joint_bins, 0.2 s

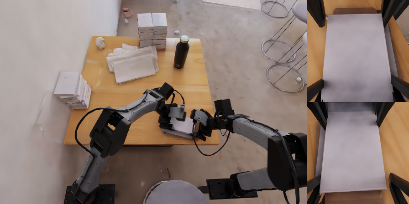R joints 7 91 40 -18 -35 -57, 288 -179 31, 23 61 -76, 94 -33 1, 97. L joints -41 133 103 -45 33 62, 315 -84 27, -20 -56 -81, -95 31 2, 86. Camera -5 48 818, 49 -3 -87, -4 -100 1

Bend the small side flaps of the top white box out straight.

126 129 126 130 127 126 255 128 128 128 128 128 128 217
